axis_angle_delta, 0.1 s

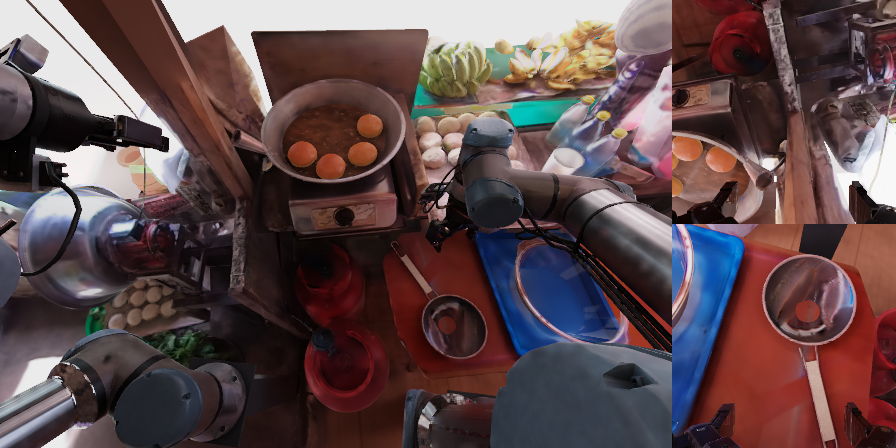R 403 -233 84, -23 -7 -97, -43 90 4, 87. L 373 355 427, 50 -3 -87, 1 100 -3, 88. Camera 85 -12 759, 46 10 -88, 11 -99 -5

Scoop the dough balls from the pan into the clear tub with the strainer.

right position: -4.3 3.7 -8.1; rotation: -0.48 0.61 0.63 14.7
